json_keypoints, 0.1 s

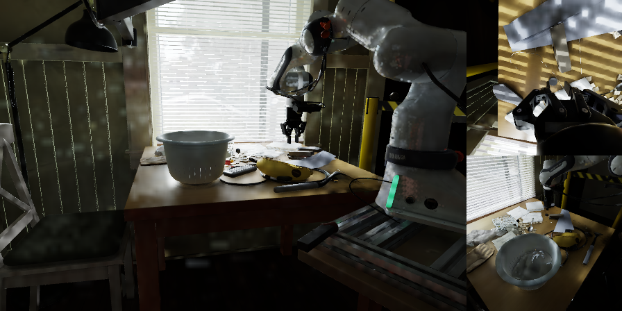R 662 -368 78, -2 -1 -100, 21 98 -1, 42. Camera -257 727 322, 76 -61 -22, -62 -78 1
{"arm": {"points": [664.6, -366.8, 197.6, 655.9, -398.4, 78.1, 668.9, -337.3, 77.3]}}

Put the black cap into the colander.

{"arm": {"points": [673.8, -371.4, 183.5, 667.0, -401.8, 63.6, 680.1, -341.5, 63.5]}}
